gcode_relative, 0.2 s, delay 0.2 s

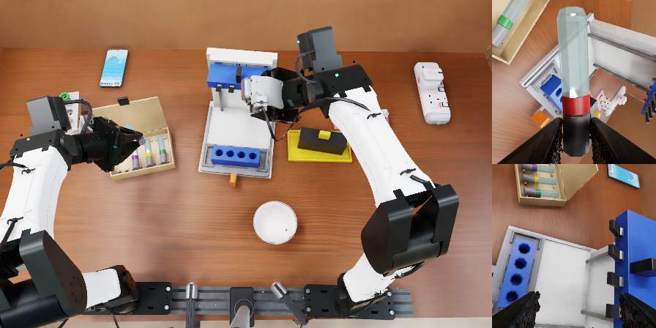R 387 -36 259, 28 69 -67, 91 2 41, 50. L 329 236 191, 51 -57 -64, 61 -28 74, 16. Camera -44 -21 886, 41 1 -91, 1 -100 0

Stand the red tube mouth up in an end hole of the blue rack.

T1 G91 G1 X-12.7 Y36.8 Z-5.4 A6.6 B-2.8 C8.2 S50.0
T2 G91 G1 X-13.0 Y-10.0 Z22.1 A-8.5 B1.8 C-0.4 S0.0
